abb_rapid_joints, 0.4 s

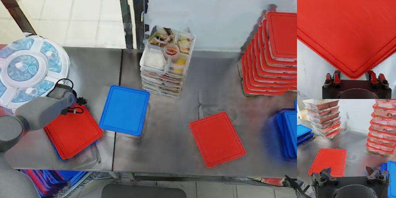R joints 56 -42 -67 96 38 -26 -79, 300 -560 299, 71 41 -57, 50 -86 0, 89. L joints 142 52 -63 -67 51 -27 6, 626 360 13, 30 -3 -95, 9 100 0, 59. Camera 117 -35 1261, 41 3 -91, 7 -100 0
T_ROB_R: MoveAbsJ [56.1,-42.2,-66.9,95.9,37.6,-25.8,-78.9], vmax, fine, tool0;
T_ROB_R: g_MoveTo 89.4;
T_ROB_L: MoveAbsJ [142.3,52.4,-62.8,-67.1,50.6,-27.5,5.9], vmax, fine, tool0;
T_ROB_L: g_MoveTo 58.7;

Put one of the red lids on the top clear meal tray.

T_ROB_L: MoveAbsJ [140.4,54.3,-60.3,-68.6,50.9,-32.0,3.8], vmax, fine, tool0;
T_ROB_L: g_MoveTo 58.4;
